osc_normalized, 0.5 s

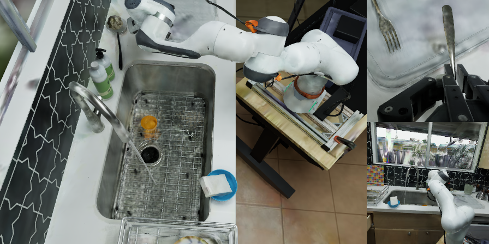R 336 -609 311, -41 -14 -90, -26 96 -2, 13. Camera 925 188 1346, -31 -34 -89, -74 67 0

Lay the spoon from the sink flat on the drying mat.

[-0.502, -0.537, -0.069, -0.007, 0.002, 0.406, 1.00]
